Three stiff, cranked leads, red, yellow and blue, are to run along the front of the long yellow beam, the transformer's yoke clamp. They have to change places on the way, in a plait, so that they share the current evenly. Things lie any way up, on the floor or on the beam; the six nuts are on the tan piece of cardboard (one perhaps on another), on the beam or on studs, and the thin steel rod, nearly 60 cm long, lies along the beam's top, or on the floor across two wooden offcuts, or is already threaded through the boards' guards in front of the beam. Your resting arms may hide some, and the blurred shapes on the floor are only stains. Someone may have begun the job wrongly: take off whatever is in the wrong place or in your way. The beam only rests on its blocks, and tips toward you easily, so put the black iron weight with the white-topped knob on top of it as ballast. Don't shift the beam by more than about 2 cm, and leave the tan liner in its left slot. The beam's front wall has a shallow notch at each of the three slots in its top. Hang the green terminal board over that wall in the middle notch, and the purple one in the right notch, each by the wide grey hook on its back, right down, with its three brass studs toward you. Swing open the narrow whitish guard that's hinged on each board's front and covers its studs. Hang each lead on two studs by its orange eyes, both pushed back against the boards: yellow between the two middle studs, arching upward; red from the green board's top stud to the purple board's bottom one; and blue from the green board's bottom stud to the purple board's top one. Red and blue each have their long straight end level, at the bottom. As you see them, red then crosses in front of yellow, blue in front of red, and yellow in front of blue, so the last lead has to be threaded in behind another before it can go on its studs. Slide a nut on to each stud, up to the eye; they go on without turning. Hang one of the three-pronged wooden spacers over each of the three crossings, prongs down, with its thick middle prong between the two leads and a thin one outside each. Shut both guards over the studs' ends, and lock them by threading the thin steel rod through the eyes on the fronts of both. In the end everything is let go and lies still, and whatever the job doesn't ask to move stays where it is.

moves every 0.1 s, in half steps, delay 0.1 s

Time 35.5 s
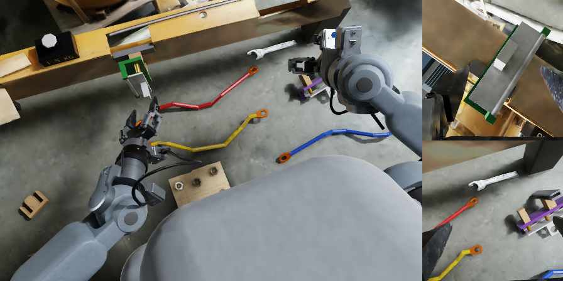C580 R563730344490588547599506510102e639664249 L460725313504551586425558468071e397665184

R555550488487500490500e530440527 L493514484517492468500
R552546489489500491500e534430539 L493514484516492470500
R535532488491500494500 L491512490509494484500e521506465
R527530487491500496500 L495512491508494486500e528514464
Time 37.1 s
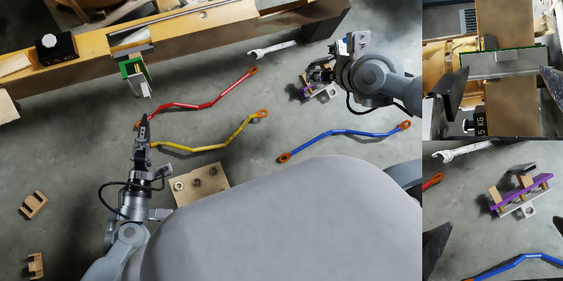C580 R578744340497594534599499511102e648636267 L460728305507502600495600498071e421676162

L495512496
L496500500
hold
hold
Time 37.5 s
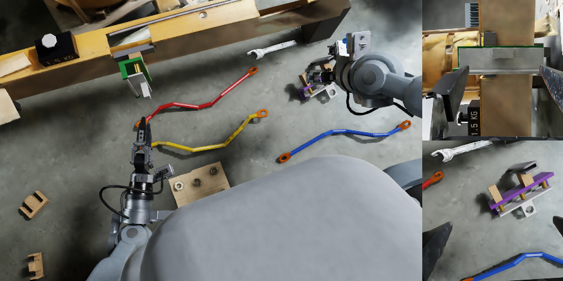C580 R578745340497594534599499511102e648635268 L460730304505500600500600500071e425678162

hold
hold
hold
hold
L502502522500500500479
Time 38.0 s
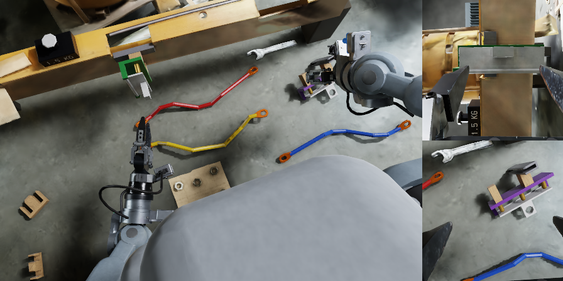C580 R578745340497594534599499511102e648635268 L460730304505500600500600500071e425678162

L502504544500500500479
L502502555500500500485
L503502546
L504502538
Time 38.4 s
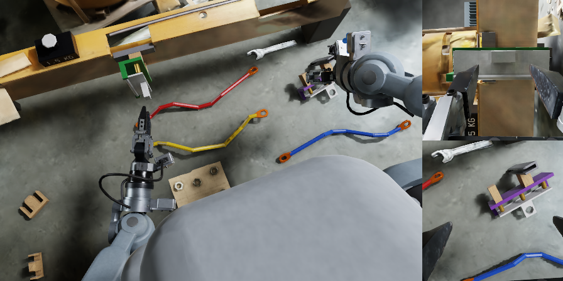C580 R578745340497594534599499511102e648635268 L460730312505500600500600500051e426682166

L505502526
L503502520
L503504519
L504502517
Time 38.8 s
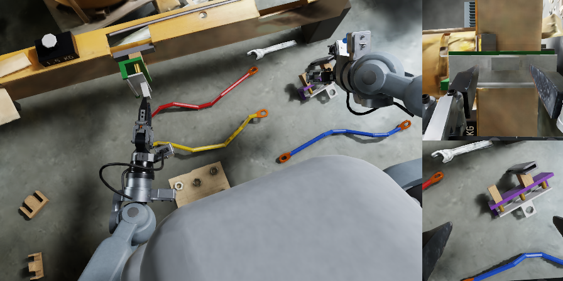C580 R578745340497594534599499511102e648635268 L460730317505500600500600500051e427684169

L505502515
L505502515
L504502517
L503502514
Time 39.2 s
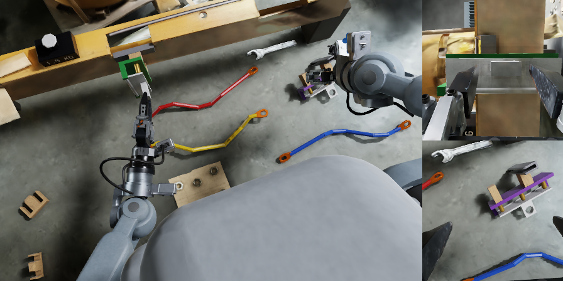C580 R578745340497594534599499511102e648635268 L460730320505500600500600500051e427686171

L503502508
L503504503
L504504501
L503502499
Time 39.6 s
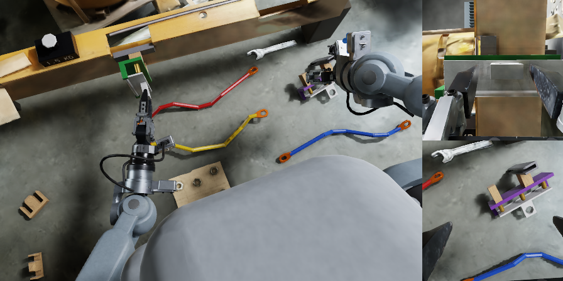C580 R578745340497594534599499511102e648635268 L460730322505500600500600500051e427687172

L503502499
L503502499
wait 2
L500502500500500500495
L500502500500500500495
L500500500500500500493
L502498501500500500493
L502498501500500500493
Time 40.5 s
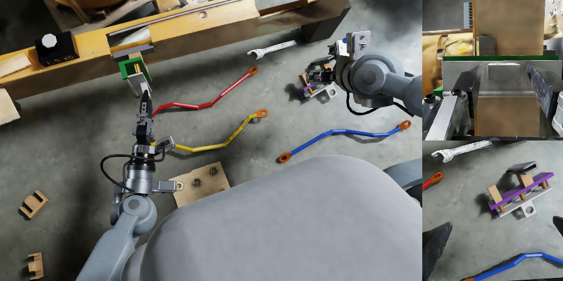C580 R578745340497594534599499511102e648635268 L460731321505500600500600500045e427687172

L500498500502500501493
L499498502502500501493
L499500502500500500493
L500500500500500500493
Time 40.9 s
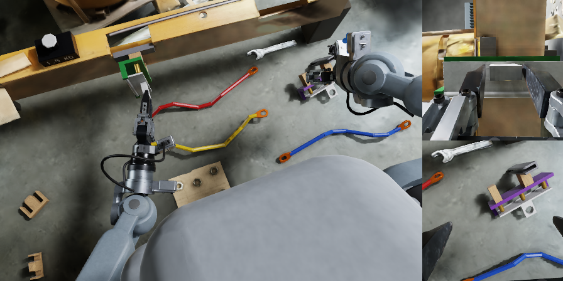C580 R578745340497594534599499511102e648635268 L460730322505500600500600500036e428687172

L500500500500500500493
L500500500501500498493
L500500500501500498493
L500500500500500500493
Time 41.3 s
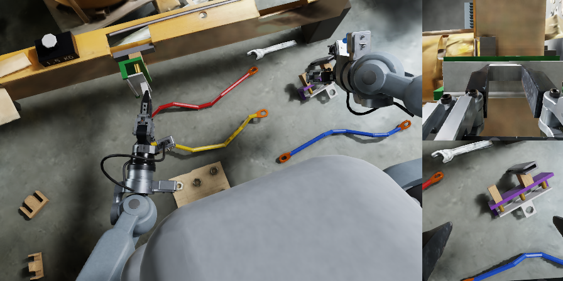C580 R578745340497594534599499511102e648635268 L460730322505500600500600500030e428687172

L500500500500500500495
L500500500500500500506
hold
hold
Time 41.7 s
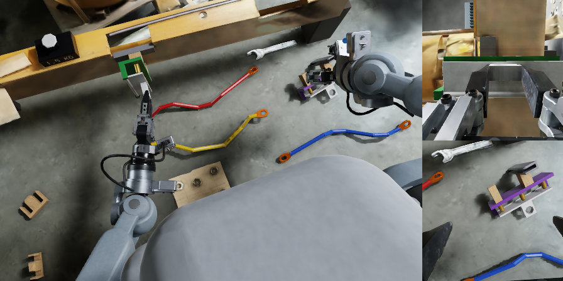C580 R578745340497594534599499511102e648635268 L460730322505500600500600500030e427686172

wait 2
L494500489500510500500
L485500479500520500500
L478500474499524502500
L472500478499524502500
L468500483502524501500
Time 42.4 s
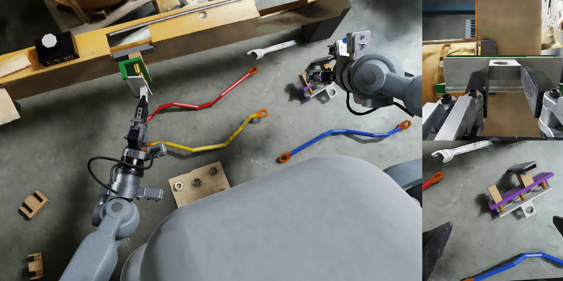C580 R578745340497594534599499511102e648635268 L458730318519500598501600500030e419681172

L463502485501522503500
L460502492499522502500
L458502498499522502500
L453502505501520503500
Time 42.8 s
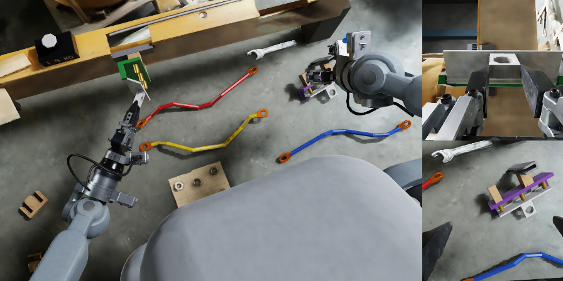C580 R578745340497594534599499511102e648635268 L454730315537500593501600500030e410675175

L451502508501520503500
L450502517501520503500
L448502522500520504500
L459502520500510504500
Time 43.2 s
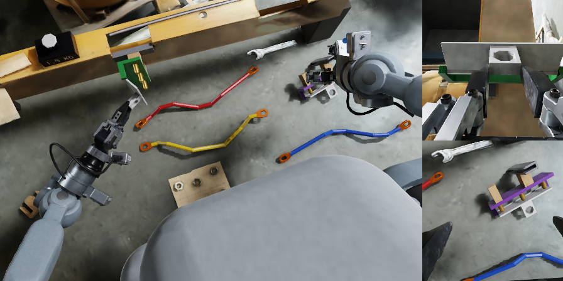C580 R578745340497594534599499511102e648635268 L449730315553499585502600500030e405673181

L462502524500506504500
L477502519499512502500
L474502522501512503500
L480500518
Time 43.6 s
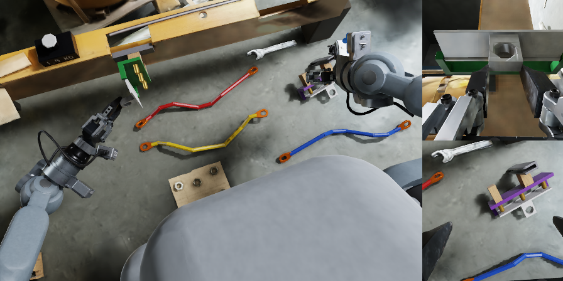C580 R578745340497594534599499511102e648635268 L444730318561500580500600500030e402673187

L485502516500504500500
L490502515500508500500e484492535
L486500518501510503500e480490544
L486500518501510503500
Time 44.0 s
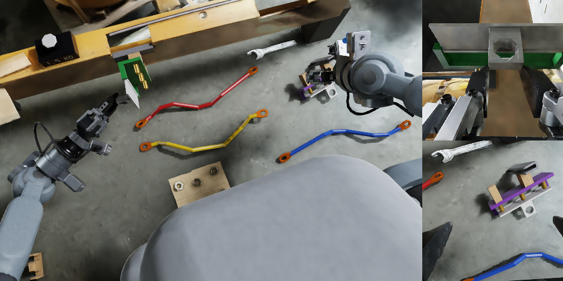C580 R578745340497594534599499511102e648635268 L442730320565499576501600500030e401673193

L488500514499506502500
L491500511
L495500507e494494510
L496500505e494494510
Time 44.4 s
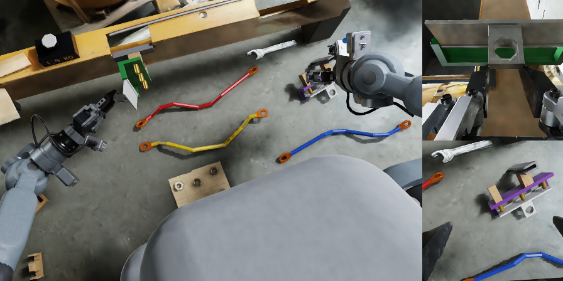C580 R578745340497594534599499511102e648635268 L441730322568500573500600500030e399673197

L497502503
L495500502
L495500502
L497500501
hold
R500510500506512502460 L497500501500500500526
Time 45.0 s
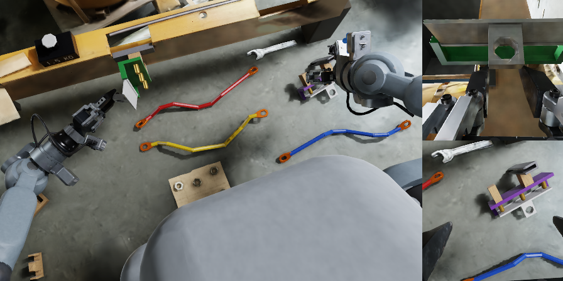C580 R578745340497594534599499511102e648636268 L441730322568500573500600500030e399672198

R501520503510522502460 L498500499500500500526
R500532496512528503460 L501500498500500500520
R496532499516532504460 L503500497501502498506e489488511
R497534497515532506464 L489500480e483478506
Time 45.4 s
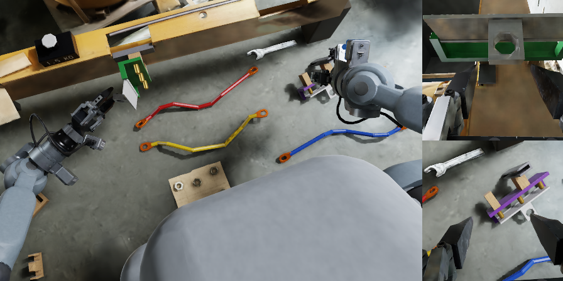C580 R579748341502591542600500494057e646645262 L440730322568500574500600500054e398671198

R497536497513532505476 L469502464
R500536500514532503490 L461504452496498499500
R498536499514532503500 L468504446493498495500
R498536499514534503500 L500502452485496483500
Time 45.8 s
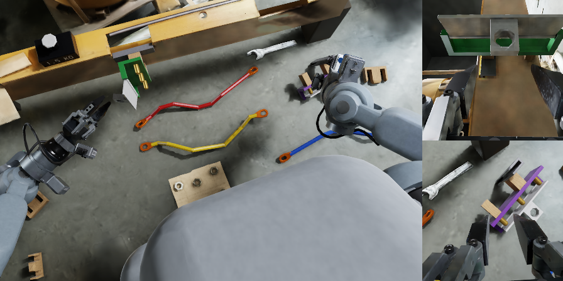C580 R579755342510586551596505472027e641661254 L434730315568500574501600499055e395667196

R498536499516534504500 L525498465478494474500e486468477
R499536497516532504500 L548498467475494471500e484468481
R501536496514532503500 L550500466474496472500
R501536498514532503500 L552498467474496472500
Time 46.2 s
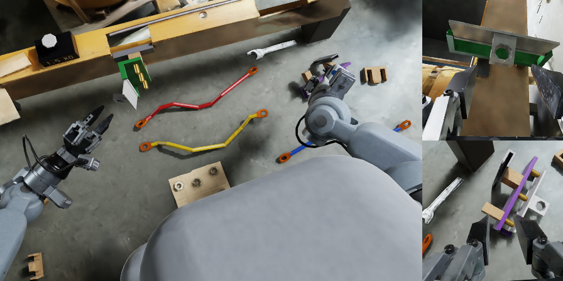C580 R579760342520580556588511453027e633673247 L436730310564500577515598487055e393662192

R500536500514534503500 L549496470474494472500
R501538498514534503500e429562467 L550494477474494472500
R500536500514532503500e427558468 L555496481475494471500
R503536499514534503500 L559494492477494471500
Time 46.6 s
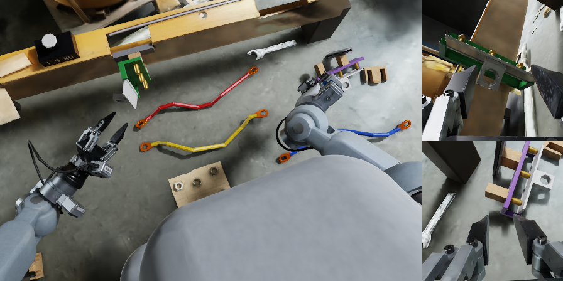C580 R579768342533574559572521434027e619686241 L446730305559503580537588469055e392658188

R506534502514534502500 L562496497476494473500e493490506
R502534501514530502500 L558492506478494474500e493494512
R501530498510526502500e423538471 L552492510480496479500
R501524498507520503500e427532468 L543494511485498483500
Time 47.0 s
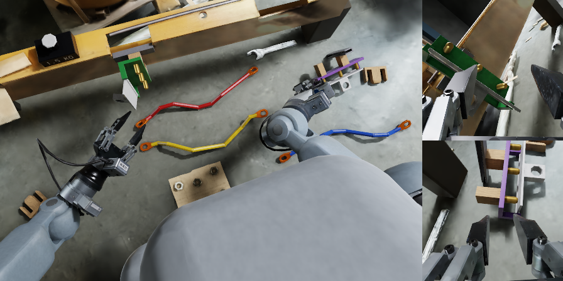C580 R579774343544568558556530423027e606694237 L456729305556506582554573458055e391657188

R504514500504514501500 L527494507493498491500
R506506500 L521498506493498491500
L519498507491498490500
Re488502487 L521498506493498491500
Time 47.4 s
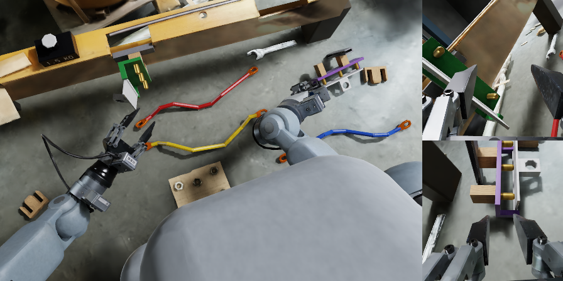C580 R579776343548567556550532420027e598698234 L461729307556508583560566454055e391658189

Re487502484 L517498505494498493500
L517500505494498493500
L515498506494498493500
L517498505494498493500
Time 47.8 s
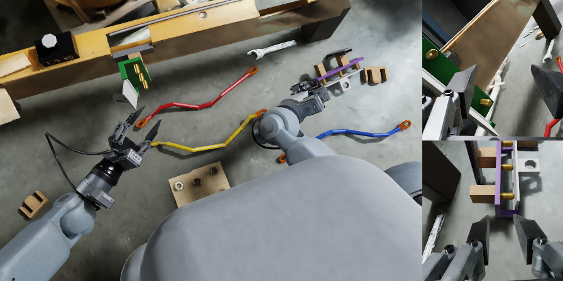C580 R579776343548567556550532419027e596698233 L465728308555509583563560452055e391658189

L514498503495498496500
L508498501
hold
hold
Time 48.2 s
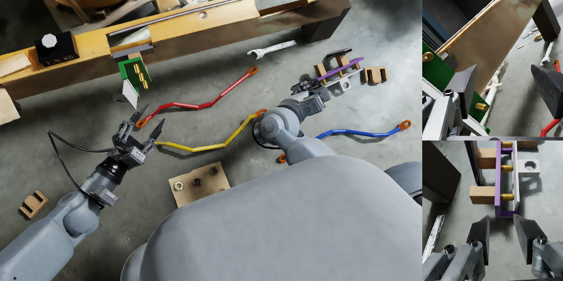C580 R579776343549567556550532419027e596698233 L467728309555509583565558451055e392659189

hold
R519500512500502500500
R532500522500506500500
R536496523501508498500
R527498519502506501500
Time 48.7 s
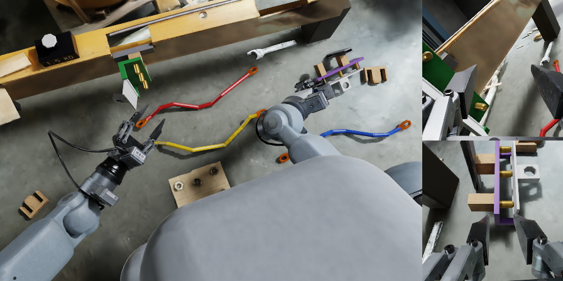C580 R583776345550567555548532418027e596698234 L467728309555510583565558451055e392659189

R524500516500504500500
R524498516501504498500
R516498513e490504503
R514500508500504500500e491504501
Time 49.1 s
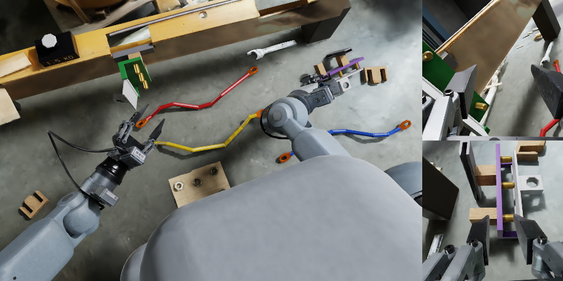C580 R587776348552566554546532417027e596699236 L467728309555510583565558451055e392659190

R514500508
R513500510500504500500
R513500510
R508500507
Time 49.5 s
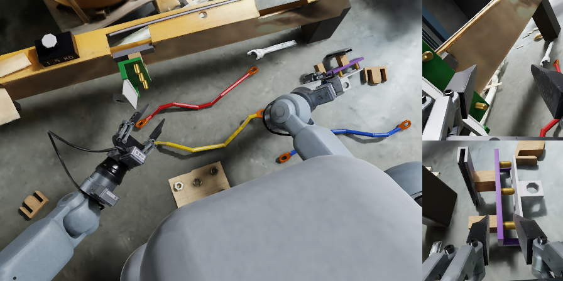C580 R590776349553566553544532416027e596699236 L467728309555510583565558451055e392659190

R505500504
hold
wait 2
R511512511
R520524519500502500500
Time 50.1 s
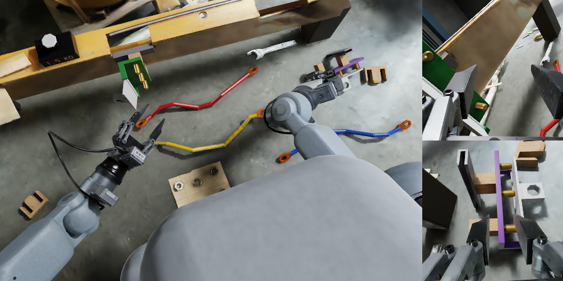C580 R591777350553566553544532416027e596699237 L467728309555510583565558451055e392659190

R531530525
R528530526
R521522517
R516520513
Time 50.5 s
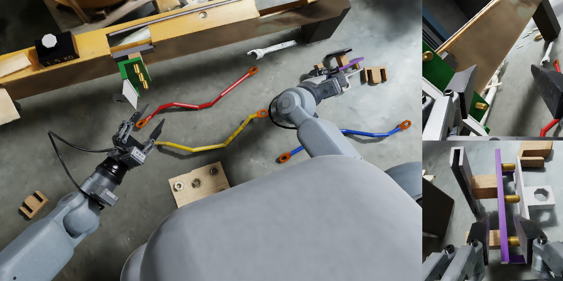C580 R595782355553566553543532416027e595700241 L467728309555510583565558451055e392659190

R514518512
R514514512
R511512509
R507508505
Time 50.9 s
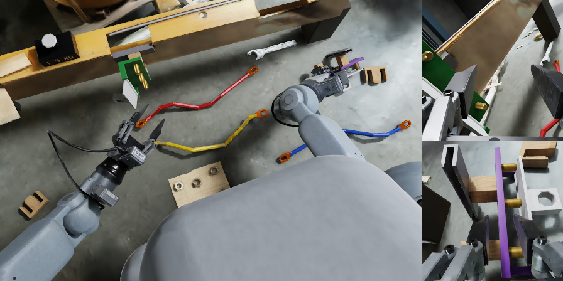C580 R598785357553566552543532416027e594700243 L467728309555510583565558451055e392659190

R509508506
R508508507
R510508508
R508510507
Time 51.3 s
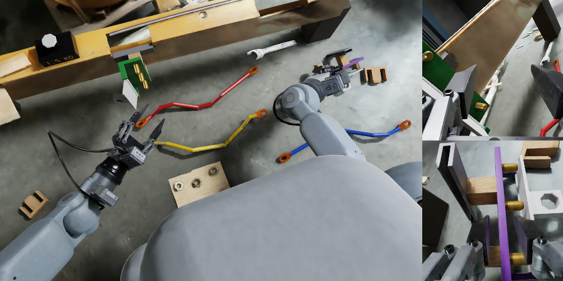C580 R599787359553566552543532416027e594700244 L467728309555510583565558451055e392659190

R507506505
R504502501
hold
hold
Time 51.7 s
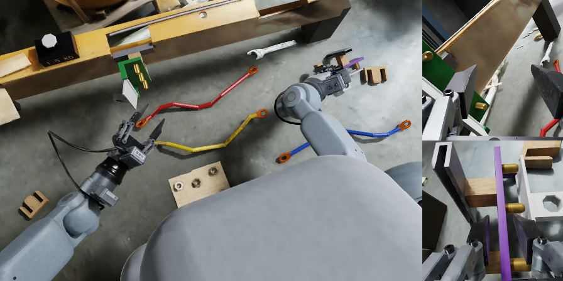C580 R600788359554566552543532416027e594700245 L467728309555510583565558451055e392659190

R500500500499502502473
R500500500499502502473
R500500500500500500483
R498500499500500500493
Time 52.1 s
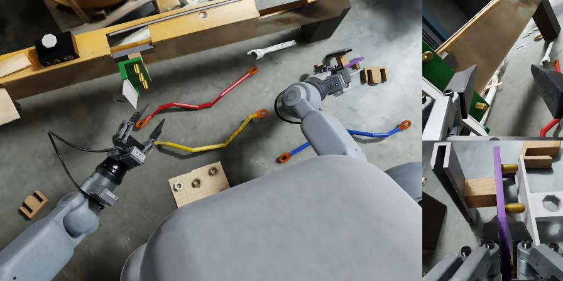C580 R600788359553567552542532415008e594700245 L467728309555510583565558451055e392659190

R497500501500500500493
R498500499500500500493
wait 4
R500470500 L516500504491498490500
R500440500 L530500506482494480500
R501446509 L529496503489498485500
R496456505503488493493 L535494503487498484500
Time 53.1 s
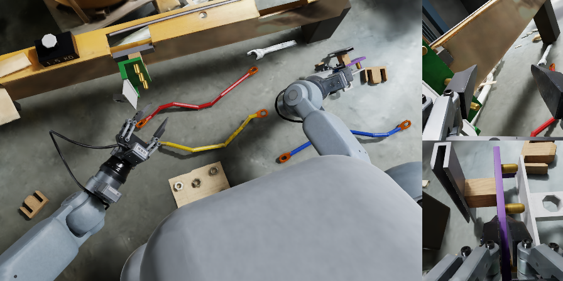C580 R600782359553567551542531415008e597699243 L469728310553511584571549449055e392660190

R494458493502478484493 L540498508477494476500
R488462487502470479493 L555492507475494471500
R483470484500468478493 L553492506476494473500
R483476483501468477493 L552492506476494473500
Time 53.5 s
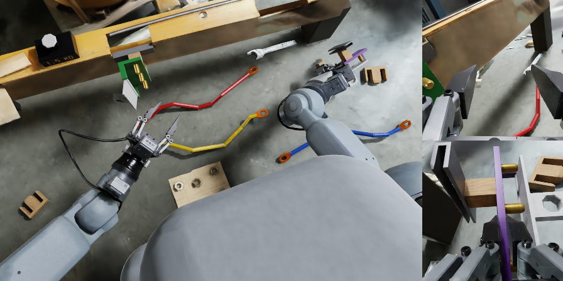C580 R598774357552560560558527423008e603696240 L476728311551516585580528447055e393662191

R484474485503468477493 L553490508475494471500
R483476483503466477493 L553492508475494471500
R484474485501466477493e538474476 L553490508477494471500
R483476483501468477493e537472478 L551490508477494471500
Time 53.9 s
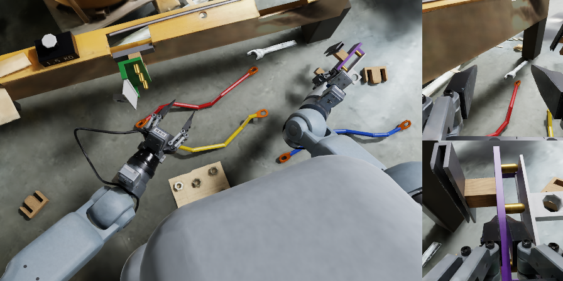C580 R595769354546551573578516439008e611691236 L485728313550522584586501449055e395666192

R485476483502468479493 L550490509476494473500e522530500
R485476483500468478493 L549490511476494473500e524532499
R485474483501468477493 L549490511475492471500
R483474484503468477493 L548492509475492471500
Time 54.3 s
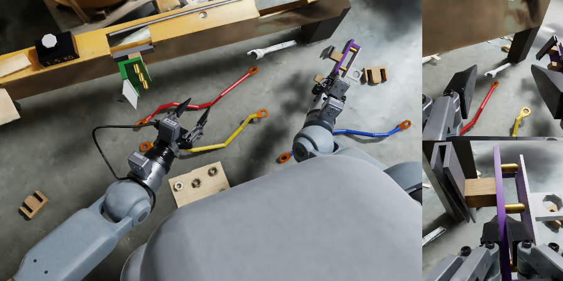C580 R592764351536544582591503458008e619685233 L495727315550527582586475456055e399671193

R483478483501468477493 L548490511477492471500
R485478483501468477493 L545490512477492471500
R485476483501468477493 L545492512476492473500
R485474483501468477493 L545492512476492473500
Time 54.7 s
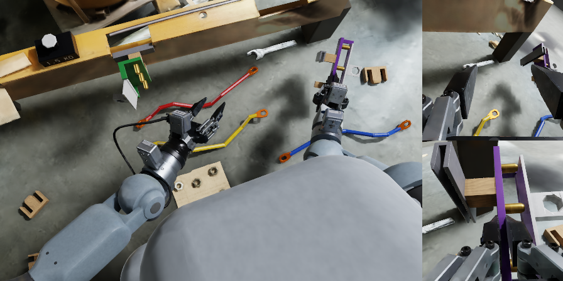C580 R589759348524537590597487480008e627677234 L504727316552532579581450468055e404677195

R483474483502468479493 L548490511477492471500
R481476482503468477493e533460503 L545492512477492471500
R481478482503468475493e529462503 L545494512474492472500
R480476481505470476493 L544494513474492472500
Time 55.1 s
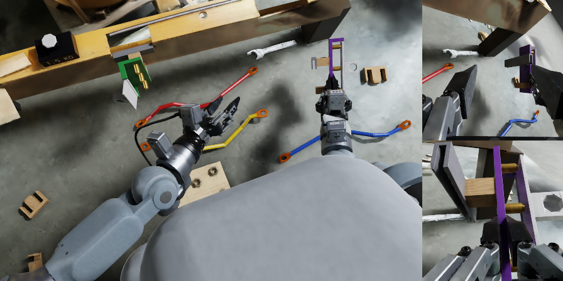C580 R585754344508533594596471502008e635669236 L514726318554536576570430483055e410684197

R479474483508470475493 L545492512476492473500e547536502
R474478479510472476493 L543494511476492473500e550536499
R476478480510474476493 L540498512474492472500
R474480479512474475493 L540498514474490472500
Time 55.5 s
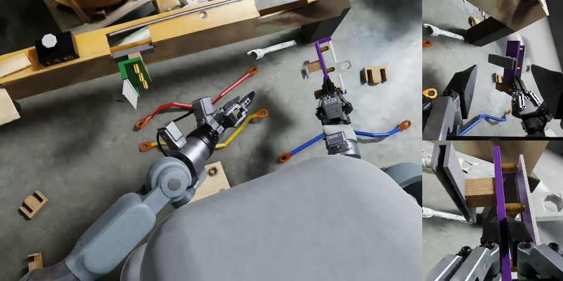C580 R580749341493527596587455519008e639663238 L523725320558538572555416501055e418690199

R474478479514474476493 L540498514474490472500
R472482478514476476493 L542498513474492472500
R470482479517476474493 L540500514476492473500
R465482479519476475493 L522500509486494486500
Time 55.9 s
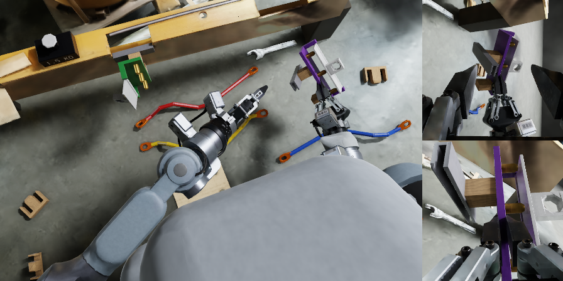C580 R573745336479519596573438529008e641660240 L532724322562539568536409520055e427695201

R467482480520478476493 L505504504495496496500
R467480480520478476493 L496502505
R464482481520478476493 L497500503
R468482483519480480493 L497500503
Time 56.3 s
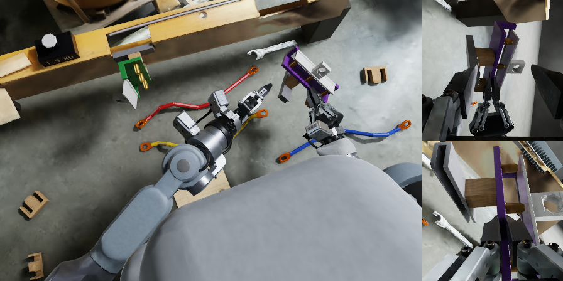C580 R564741331465511593556423530008e641660241 L534724322562540567532409524055e430697201

R475484488516482483493
R480488490512486486493
R490492498507494492493
R492492499507494494493
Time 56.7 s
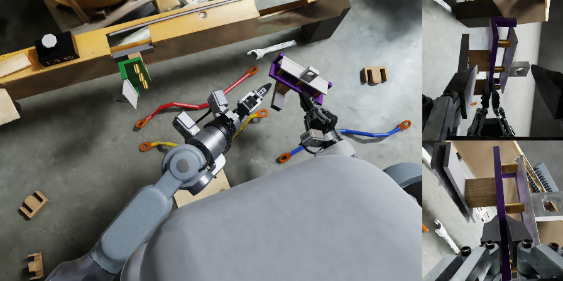C580 R559738328455507589543414528008e642659243 L534724322562540568532408524055e430697201

R490490498509492493493
R491490496510494491493
R493492497507494492493
R491492496507494494493
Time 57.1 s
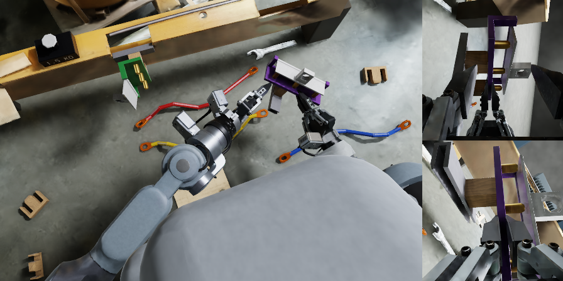C580 R556737326451505587537411526008e642659244 L534724322562540568532408524055e430697201

R490490498507494492493
R494492500507496494493
R497494503
R500496504
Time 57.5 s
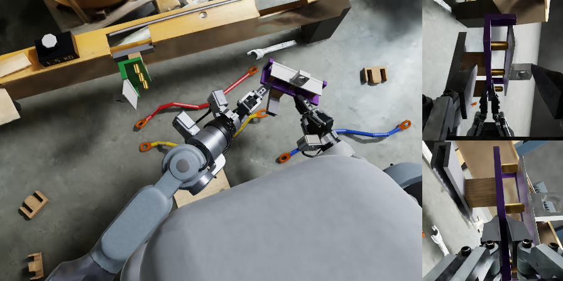C580 R554736325448504585533409524008e642659244 L534724322562540568532408524055e430697201

R503496503
R503496503
R503496503
hold
hold
